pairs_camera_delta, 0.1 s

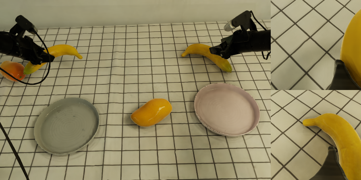R 279 -148 750, -49 -7 87, 76 -53 38, 56. L -294 -116 750, 51 9 85, 69 55 -47, 34. Camera 579, -4 -62 -78

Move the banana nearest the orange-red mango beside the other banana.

R: position x=+4 y=+0 z=-5 rotation rx=-0.6 ry=-0.4 rz=+0.0 grip=+1 | L: position x=-1 y=-4 z=-6 rotation rx=-0.4 ry=-0.2 rz=+0.2 grip=-34
